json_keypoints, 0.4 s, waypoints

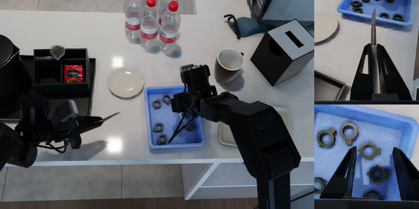R 478 -158 45, 55 15 -82, 25 -97 0, 46. L 379 95 91, 33 -89 -31, -94 -34 0, 9. Camera 11 6 885, 47 -9 -88, -4 -100 8
{"right": {"points": [411.9, -175.8, 143.6, 470.0, -125.9, 45.5, 486.8, -189.9, 45.2]}, "left": {"points": [339.9, 202.6, 127.8, 365.7, 90.4, 91.2, 392.5, 100.2, 91.1]}}

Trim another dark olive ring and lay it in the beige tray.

{"right": {"points": [409.6, -169.4, 116.0, 467.8, -118.9, 18.2, 484.8, -183.1, 17.7]}, "left": {"points": [340.1, 202.6, 127.9, 369.7, 91.9, 91.2, 388.5, 98.7, 91.2]}}
